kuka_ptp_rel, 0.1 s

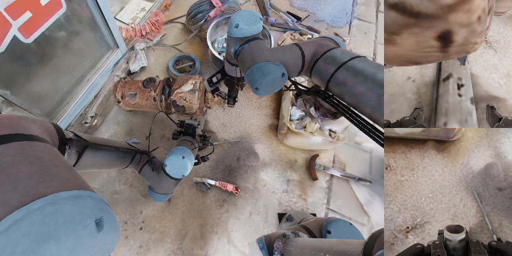R joints 105 -84 106 -109 -94 -62, 448 -140 174, -3 -7 -100, -98 21 1, 27. L joints -130 -116 -136 19 108 -201, 379 -1 35, 63 -13 -77, -21 -98 -1, 87. Camera 71 -3 757, 41 1 -91, 1 -100 -1

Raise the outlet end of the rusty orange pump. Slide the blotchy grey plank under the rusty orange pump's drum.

R: GRIP(0.0)
L: PTP_REL {A1 -0.51, A2 1.80, A3 -0.53, A4 -1.41, A5 0.31, A6 -0.43}
L: GRIP(87.5)
